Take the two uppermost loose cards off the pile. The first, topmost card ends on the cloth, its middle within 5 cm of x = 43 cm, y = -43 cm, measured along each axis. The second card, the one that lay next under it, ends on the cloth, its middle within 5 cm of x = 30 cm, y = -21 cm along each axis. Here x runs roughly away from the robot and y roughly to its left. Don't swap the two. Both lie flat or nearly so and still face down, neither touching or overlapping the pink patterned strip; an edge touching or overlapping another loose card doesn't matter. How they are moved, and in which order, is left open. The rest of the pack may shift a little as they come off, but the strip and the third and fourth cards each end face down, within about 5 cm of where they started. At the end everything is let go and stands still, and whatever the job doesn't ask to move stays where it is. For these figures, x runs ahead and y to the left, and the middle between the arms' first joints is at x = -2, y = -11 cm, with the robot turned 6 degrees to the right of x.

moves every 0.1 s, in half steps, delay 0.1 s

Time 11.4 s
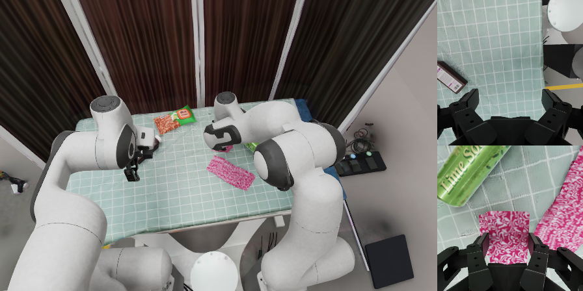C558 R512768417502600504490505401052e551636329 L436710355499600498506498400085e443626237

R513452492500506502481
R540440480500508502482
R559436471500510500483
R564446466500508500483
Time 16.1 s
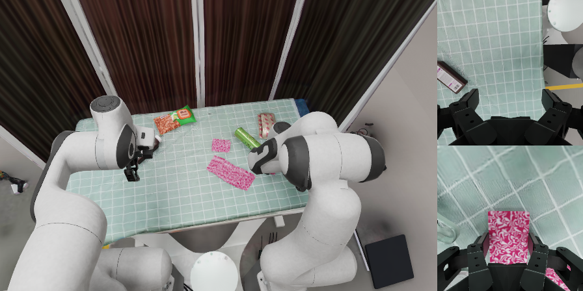C558 R563781393501600504465504407051e565630322 L436710355499600498506498400085e443626237

R502492500500500498517
R502492498500498500511
R500468500
R498446500
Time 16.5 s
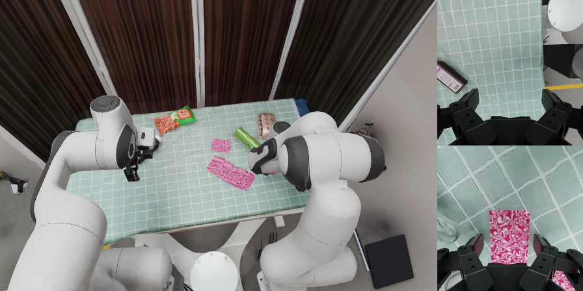C558 R563781393501600504464504407068e565630322 L436710355499600498506498400085e443626237

R479416505500492500500
R460390508498488500500
R437394514498486500500
R424406516498486500500
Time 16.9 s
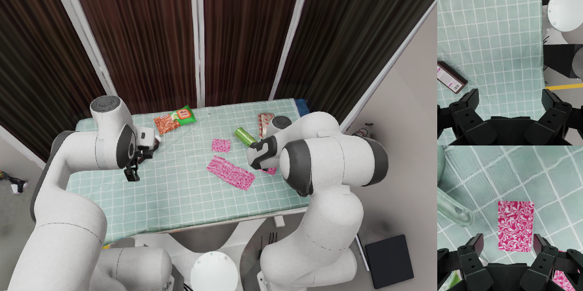C558 R560774397501600505466505406068e564627318 L436710355499600498506498400085e443626237

R418426517498488500500
R438452508496492499500
R440468511496492499500
R437476516496492499500
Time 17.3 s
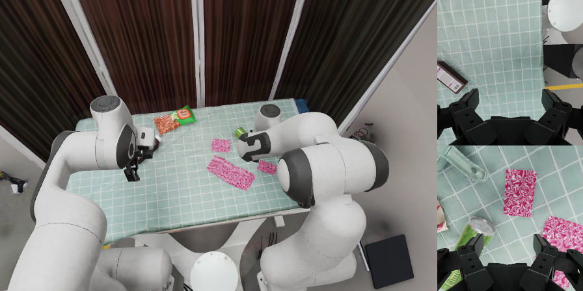C558 R548764402501600506472506404068e562625313 L436710355499600498506498400085e443626237

R427480523496492499500
R440486521494494499500
R435494524494492497500
R433500528494492497500
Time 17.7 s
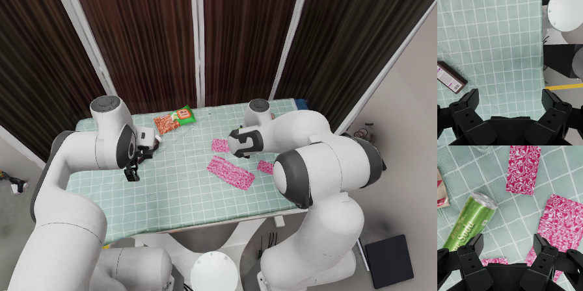C558 R538761405500600506475506403068e559626314 L436710355499600498506498400085e443626237

R424502532496490497500
R439502527496492497500
R437508526496492497500
R437514528494492497500
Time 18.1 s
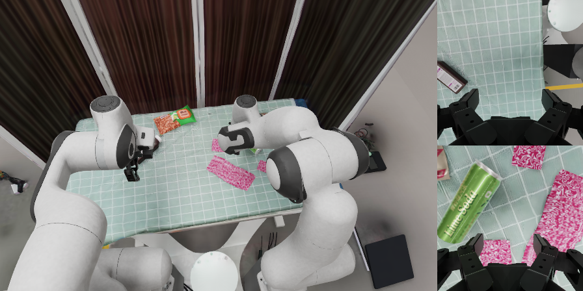C558 R526762410499600506479506402068e556629319 L436710355499600498506498400085e443626237

R430518533494492497500
R443514527496492497500
R451524525496492497500
R463528518497492495500
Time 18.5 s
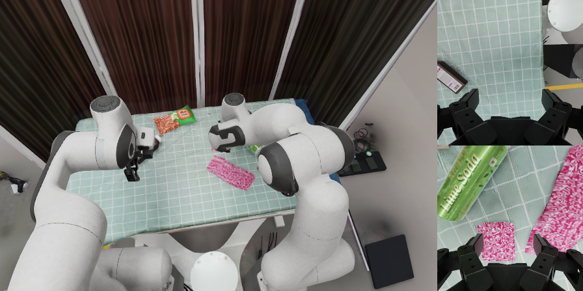C558 R516766414499600506483506402068e552633325 L436710355499600498506498400085e443626237

R469530515497492495500
R473526514496494497500
R482516511
R491512509498496498500
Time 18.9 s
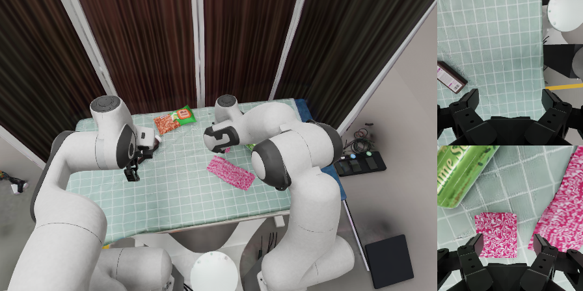C558 R511772416500600505486504401068e550638330 L436710355499600498506498400085e443626237

R497508508
R499506504
R497506504500496498500
R497506504
